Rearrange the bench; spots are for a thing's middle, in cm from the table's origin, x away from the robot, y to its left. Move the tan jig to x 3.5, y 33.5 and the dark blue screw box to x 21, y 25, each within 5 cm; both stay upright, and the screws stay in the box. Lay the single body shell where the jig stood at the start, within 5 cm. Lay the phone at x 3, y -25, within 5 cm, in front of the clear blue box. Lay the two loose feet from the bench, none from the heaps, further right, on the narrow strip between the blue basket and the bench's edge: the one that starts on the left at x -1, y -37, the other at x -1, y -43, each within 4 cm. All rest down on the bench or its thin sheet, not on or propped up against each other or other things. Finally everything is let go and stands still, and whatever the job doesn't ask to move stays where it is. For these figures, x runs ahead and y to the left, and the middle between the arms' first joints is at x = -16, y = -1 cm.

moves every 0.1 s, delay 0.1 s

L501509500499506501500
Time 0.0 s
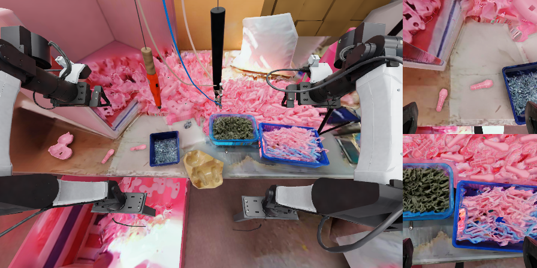C556 R581585336505587549600497495098 L404586339502587548600500496098

L502519499498511502500
L504529498496518503491
L506531498497523503491
L507531500499527503489
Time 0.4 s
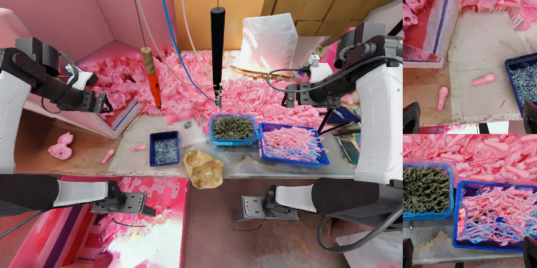C556 R581585336505587549600497495098 L405596338505591542599502484090

L508532500499529503494
L508531501500530503492
L509531501500530503494
L509532501499530502491
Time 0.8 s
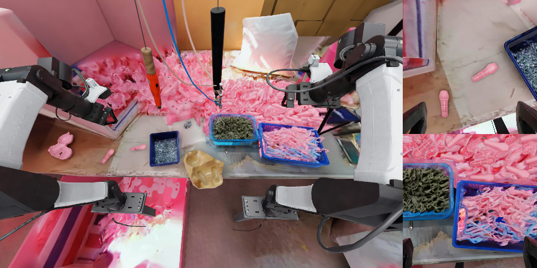C556 R581585336505587549600497495098 L406608336512593535591503459079

L509533501499530502494
L508535501498530502492
L508537501497529502494
L508537501497529502491
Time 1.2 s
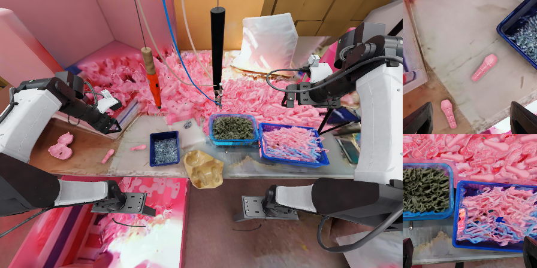C556 R581585336505587549600497495098 L407620336517595526576504435068

L508537500497530502494
L509537499497530501492
L510538499496530501495
L511535499496529501492
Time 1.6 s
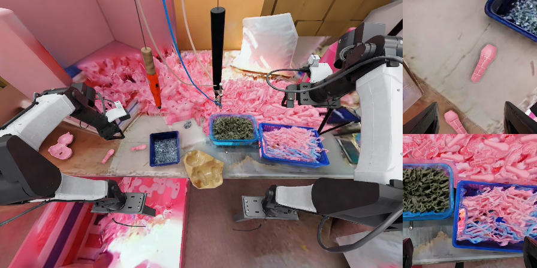C556 R581585336505587549600497495098 L407632335519597517557503418058

L510531498496526501494
L508525497497522501500
L506517496498515500500
L505514496497513500494
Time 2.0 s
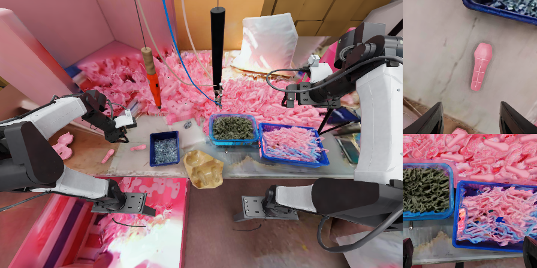C556 R581585336505587549600497495098 L409641336520597511538502408052

L505514495497511500494
L505515494496511500500
L505514493495510500500
L504512493495509500500
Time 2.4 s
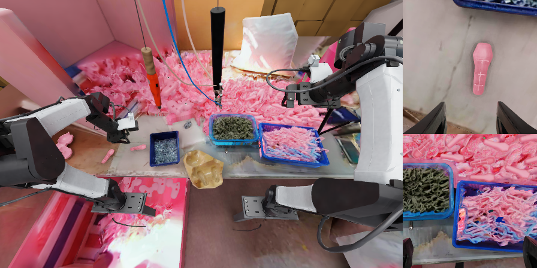C556 R581585336505587549600497495098 L409644337520598509530503405047

L505512493495509500500
L505512492495508500500
L505511491495507499500
L504508491496505499500
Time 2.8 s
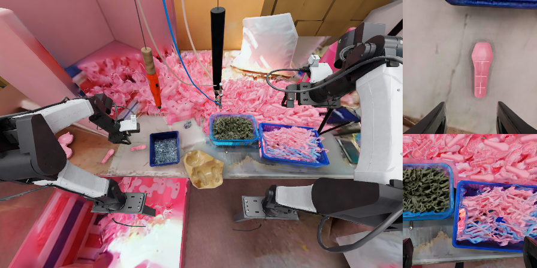C556 R581585336505587549600497495098 L409647337519598507523502403047

L504505491496504499500
L504504491496503499500
L504503491496502498500
L504503491495502498500
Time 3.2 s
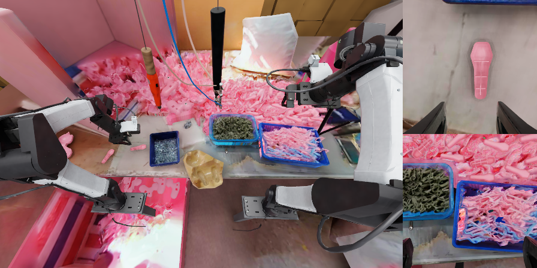C556 R581585336505587549600497495098 L409647337519598506522502402047

L504503492496501498500
L504502493496501498500
L503501494497501498500
L503500496
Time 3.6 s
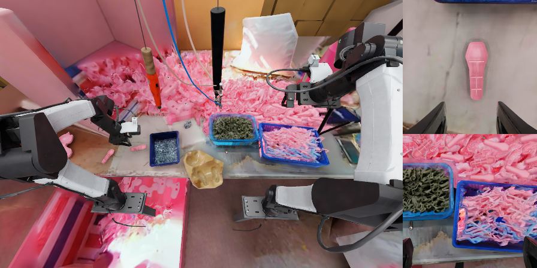C556 R581585336505587549600497495098 L410648335519598503520499402047

L502500498
hold
hold
hold
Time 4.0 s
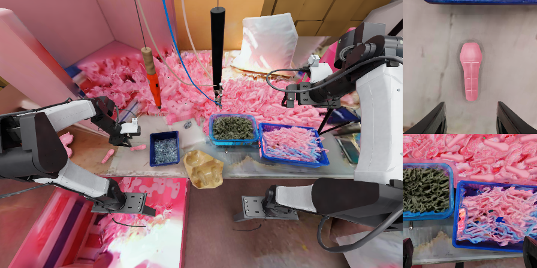C556 R581585336505587549600497495098 L410648334521598502520498402047

hold
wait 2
L499509500
L499518499
L499526498
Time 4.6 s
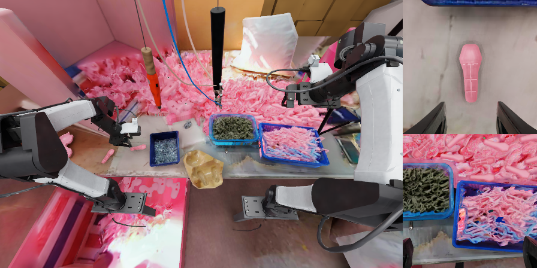C556 R581585336505587549600497495098 L410650334521598501520497402047

L499529500
L498528504503500501500
L498526507505500501500
L498521509505500501500
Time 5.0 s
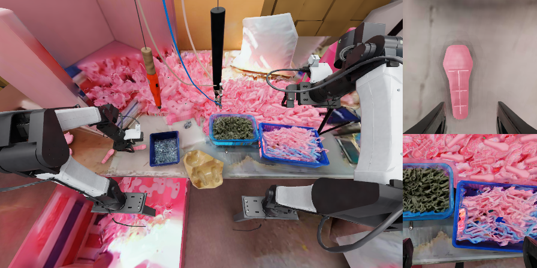C556 R581585336505587549600497495098 L411659331522598498519494402047

L498516509505500501500
L498511509504500501500
L498508507504500501500
L498506505503500501500
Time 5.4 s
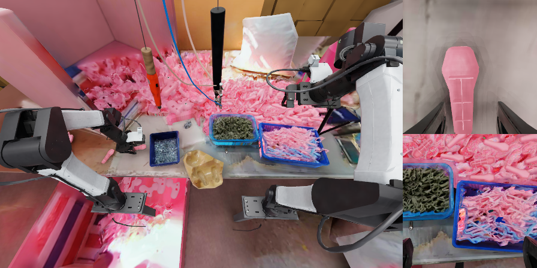C556 R581585336505587549600497495098 L411663332521598500519496402047

L499506504
L499504503502500501495
L499503502501500501495
L498502502501499501490
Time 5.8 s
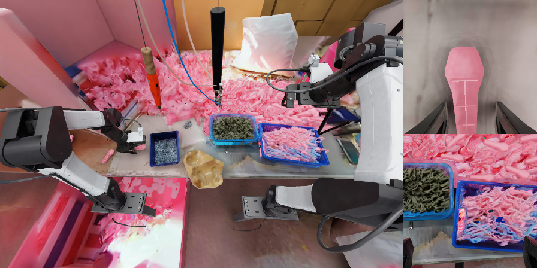C556 R581585336505587549600497495098 L411664333521598501519497402042

L498502502501499501490
L498502502501499501490
L499502501501500501490
L499502500500500501490
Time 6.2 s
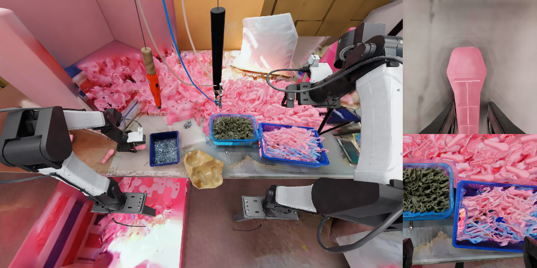C556 R581585336505587549600497495098 L411664333521598502519498402027

L499501500500500501490
L499501500500499501490
L498501500500500501490
L498500500500500501495
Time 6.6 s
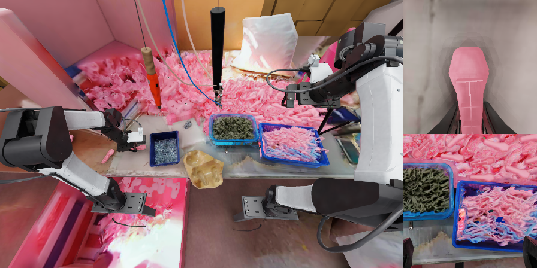C556 R581585336505587549600497495098 L411665333521598502519498402022

L499500500500500501495
L499491500500500501495
L499482500500500501505
L498469500
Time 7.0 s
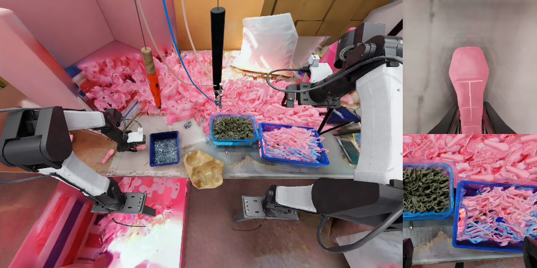C556 R581585336505587549600497495098 L410664333521598502519498402022

L499456501
L499462503
L500474499
L501488495
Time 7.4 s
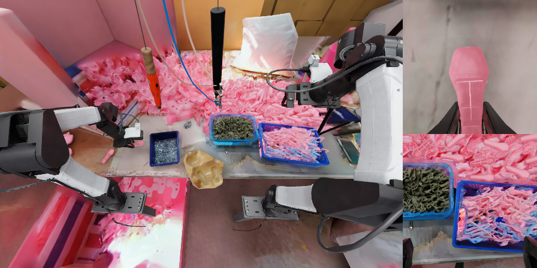C556 R581585336505587549600497495098 L410656334520598504519500402022

L501491496
L501491499
L500491500
L500491502
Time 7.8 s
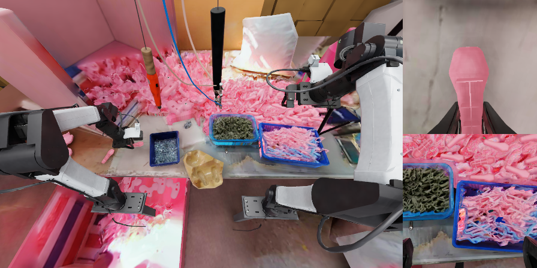C556 R581585336505587549600497495098 L410655333520598501519497402022

L500492503
L500495502
hold
hold
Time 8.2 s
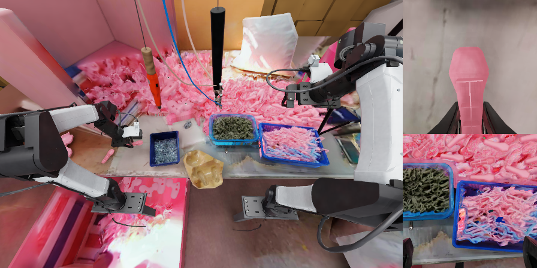C556 R581585336505587549600497495098 L410653333520598502519498402022

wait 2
L506491501500495499500
L512481501500491499500
L520472501500488500500
L525468499500486499500
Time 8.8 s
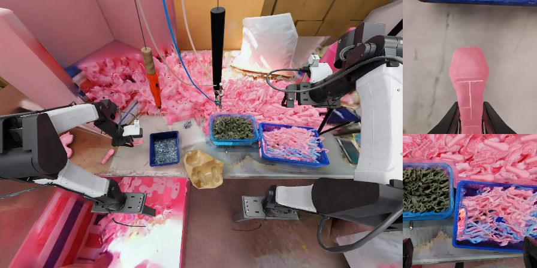C556 R581585336505587549600497495098 L413649334520598505524500403022

L528472496499485499500
L528477493497484499500
L530481493497484500500
L531484494497485500500
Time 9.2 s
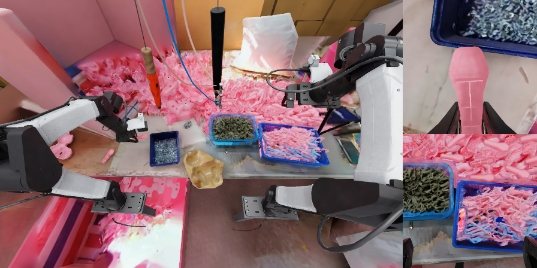C556 R581585336505587549600497495098 L423640333520598507535500406022

L533486495498486501500
L533488496498486501500
L536491496499487501500
L538493497500488500500
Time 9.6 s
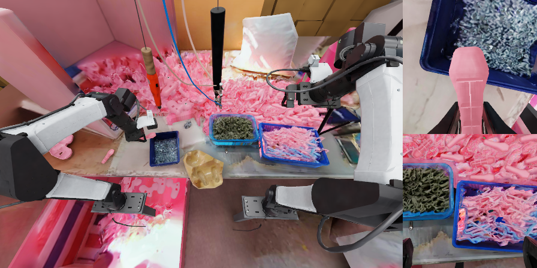C556 R581585336505587549600497495098 L436635331519598507543498410022

L540496497500489500500
L541498499501490500500
L531500503501491501500
L532503504501491501500
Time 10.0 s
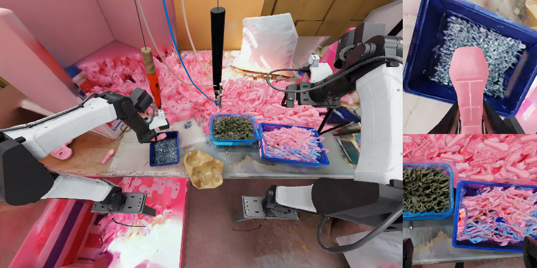C556 R581585336505587549600497495098 L449633327519598507547498412022

L535504504501491501500
L534503505502493500500
L538503505502493500500
L540503505502492500500
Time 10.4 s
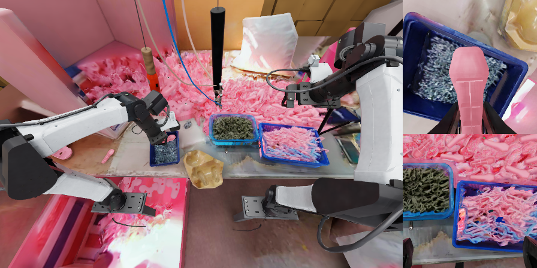C556 R581585336505587549600497495098 L459633325518598507551497414022

L541503505502493500500
L544504503502493500500
L544504504502493500500
L546504504503492500500
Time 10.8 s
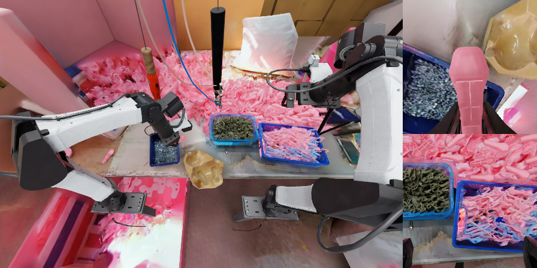C556 R581585336505587549600497495098 L473633323517598507553497416022

L533505505502494500500
L532505504502493500500
L535506503502493500500
L543506502502493501500
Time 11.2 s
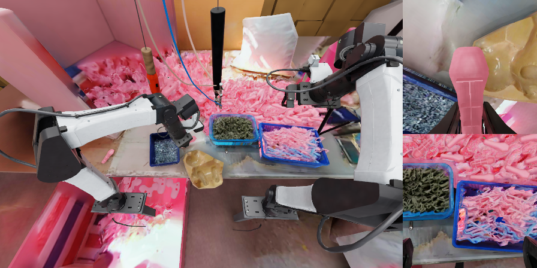C556 R581585336505587549600497495098 L484633323517598509557497418022

L534508500502495501500
L532510499501493501500
L533512498502491502500
L541513498502491502500
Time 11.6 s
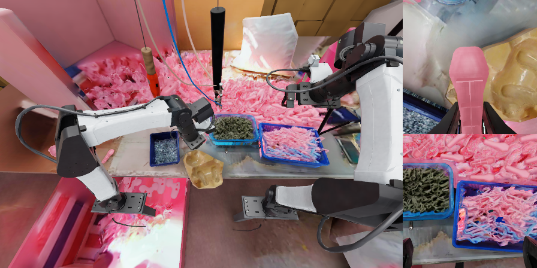C556 R581585336505587549600497495098 L495633320517598510561497421022

L532513498502493502500
L529516497501491502500
L529517496501489502500
L533519497502488502500
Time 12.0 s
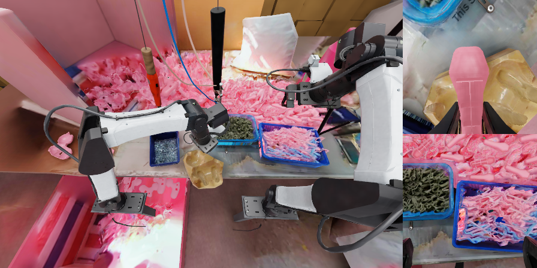C556 R581585336505587549600497495098 L506635318516598511566497425022

L537524491502488502500
L536526489502486502500
L530524492502486502500
L529526492502485502500
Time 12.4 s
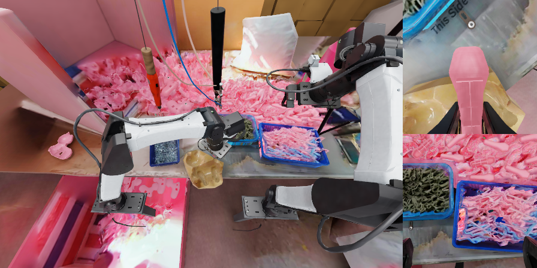C556 R581585336505587549600497495098 L519640312515598512573497431022

L529528492502483502500
L524526494502486502500
L525530491502485503500
L524531491502485503500
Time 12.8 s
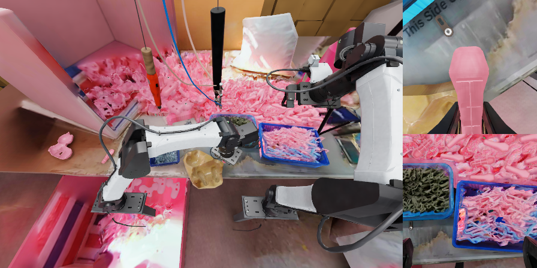C556 R581585336505587549600497495098 L528645308514598514581497441022

L521528494503487503500
L513533495502489503500
L507534498502491504500
L507534501503492503500
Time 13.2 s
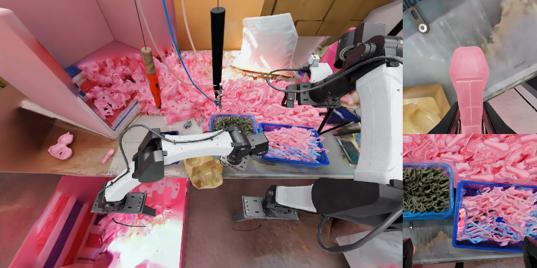C556 R581585336505587549600497495098 L534651305512598514586497450022

L507529503503494502500
L506527502503497502500
L506524503503498501500
L505524504504499501500
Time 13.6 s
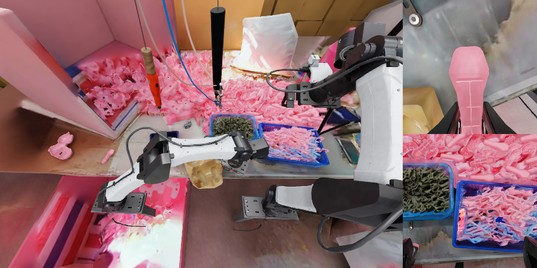C556 R581585336505587549600497495098 L535656304510598515589498454022

L504525504503499501500
L502526504503499502500
L499530503503500503500
L498530503503500504500
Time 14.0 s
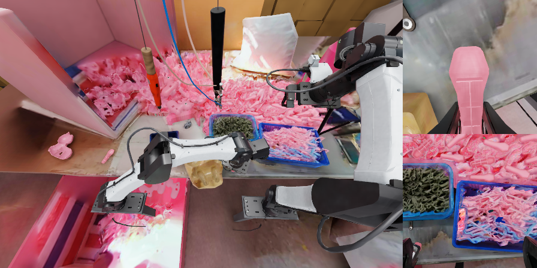C556 R581585336505587549600497495098 L537657305512598515589496454022

L497529503503500504500
L498526503503500503500
L498524503503500503500
L498522503503500503500
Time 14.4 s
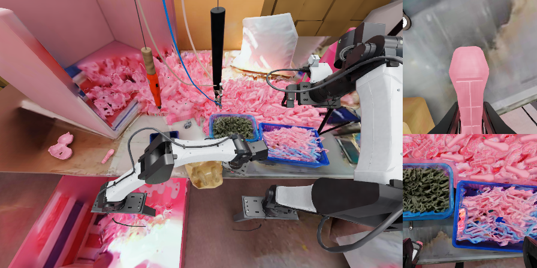C556 R581585336505587549600497495098 L536660305511598515589497454022

L499519503503500503500
L498520503503500503500
L498520503503500503500
L498520502502500503500
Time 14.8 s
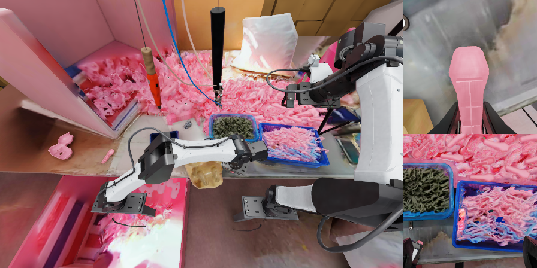C556 R581585336505587549600497495098 L536660305512598516589497454022

L497518502502500504500
L497513501501500503500
L499505501
hold
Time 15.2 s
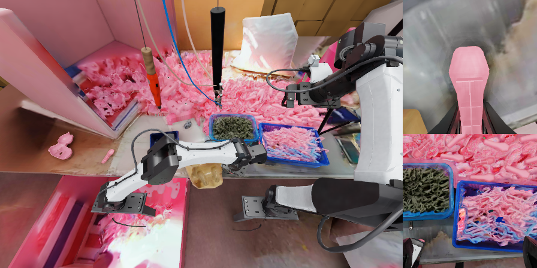C556 R581585336505587549600497495098 L536664305509598518589500454022

hold
hold
R495504500 L499501500500500500515
R491509500499502500500 L499501500500500500515
R485514499499503500500 L499489500500500500510
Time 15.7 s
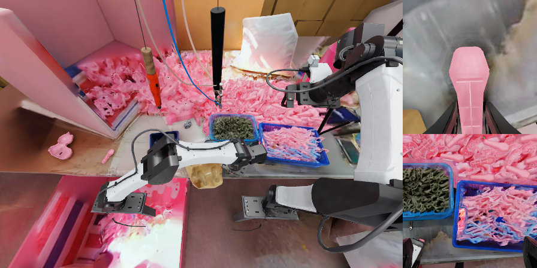C556 R580587336505588548600497495098 L536664305509598519589501454036

R482515498500504500500 L499476499
R483514497501506500500 L492464504
R485513497502507500500 L486454509
R490509498502507500500 L484456509
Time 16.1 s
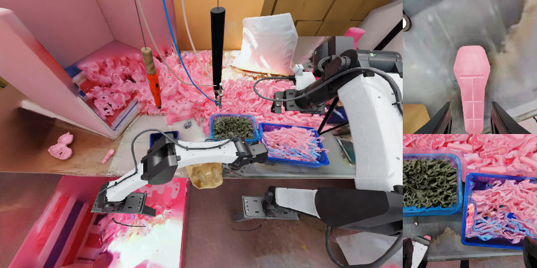C556 R572593335505589545600498494098 L534662305506598518589503454036

R490511497502507500500 L477454515
R488513496502508500500 L471457520500500496500
R486517494501507500493 L465462523500501496500
R487516494501508501493 L462466526500501496500
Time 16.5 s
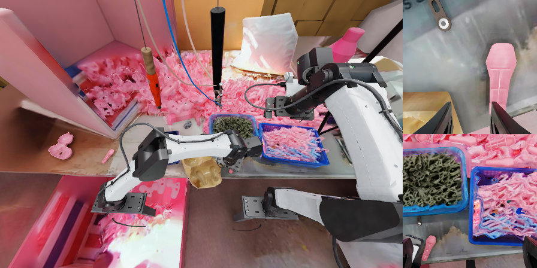C556 R567599333506590543600498490095 L526655310506598518589503455036

R492511496502507500500 L470471522500502496500
R493509496502507500500 L475470520501503494500
R493509496502507500500 L478469519501503493500
R492511494501506500500 L473468520501503493500
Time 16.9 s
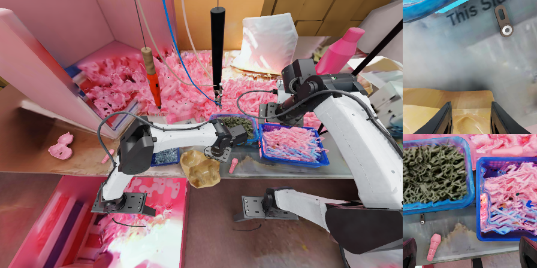C556 R564604332508591542599498486092 L514653317502598517590506456036

R493512493501506500493 L470466524501503493500
R493512493501506500493 L468467525501503492500
R493511493502506500500 L468469523501503493500
R496506496502505500500 L480473515502504493500
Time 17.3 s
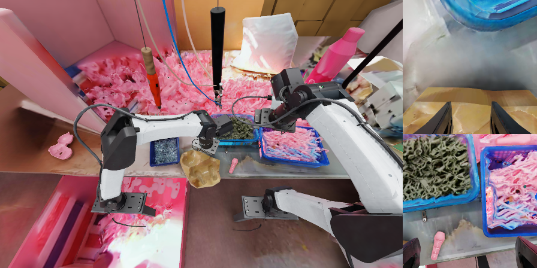C556 R560609329509591540598498483085 L501649326503599517590505457036

R497507495502505500500 L479475512502504493500
R496508495502506499500 L475476511502504493500
R494511492501505499500 L467475512502503493500
R496507494501505499500 L476474513502502493500
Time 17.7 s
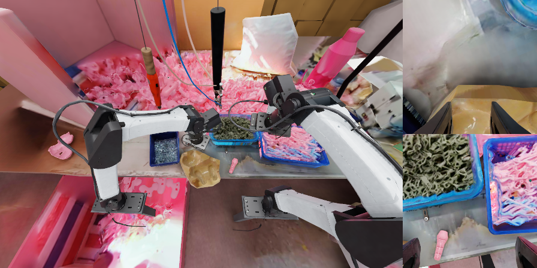C556 R557613327509592539598498480085 L491648329503599516590505457036

R498507495501505500493 L476475510503503493500
R497508494501505500493 L474479506503504493500
R495512492501505499500 L464481504503503494500
R497508493501504499500 L474480506503502493500
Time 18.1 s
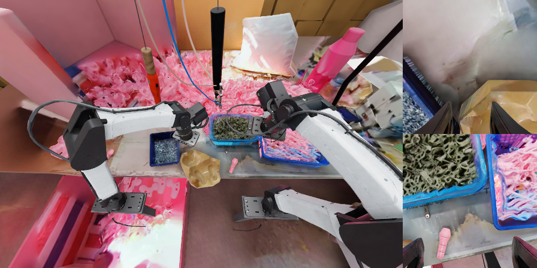C556 R555616325510592538597499477079 L479646331503599516590504457036

R498508494501505499495 L476480507504503493500
R498508494501505499495 L474482504505503492500
R495511492501505499500 L465484501504503493500
R498508494501504499500 L475483502504502493500
